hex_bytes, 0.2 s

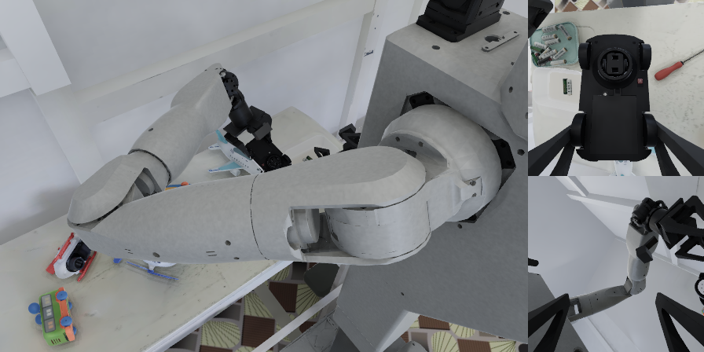R 174 699 706, -72 -69 -11, -70 71 12, 89. L -20 739 744, 40 91 -10, -74 25 -62, 77. Camera 945, 0 76 65, 100 0 0

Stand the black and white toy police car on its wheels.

7707EF85E892869AF002D9936A266D96C9488994F8
